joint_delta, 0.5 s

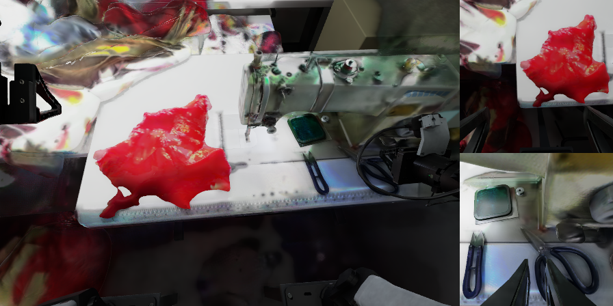R joints -47 77 43 -24 -34 -39, 282 -393 115, 71 6 -70, 5 -100 -3, 18. L joints 12 77 99 -85 6 10, 274 270 312, 46 -1 -89, 0 -100 1, 98. Camera 52 1 564, 48 -6 -87, -6 -100 3

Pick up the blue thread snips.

R595341341539563570521
